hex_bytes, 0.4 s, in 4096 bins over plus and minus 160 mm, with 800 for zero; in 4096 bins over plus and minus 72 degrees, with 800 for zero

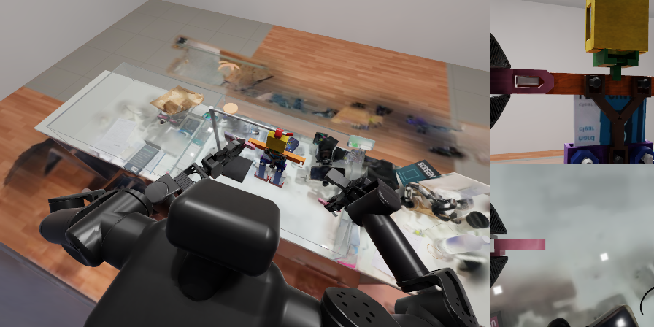R 365 873 300, -16 98 14, 65 0 76, 20. L -22 646 461, 72 0 70, 1 100 -1, 24. Camera 894, 0 86 51, 100 0 0

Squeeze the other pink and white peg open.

7FC7FE8067FC7FC7FBFFF7DA80385D800800800FFF
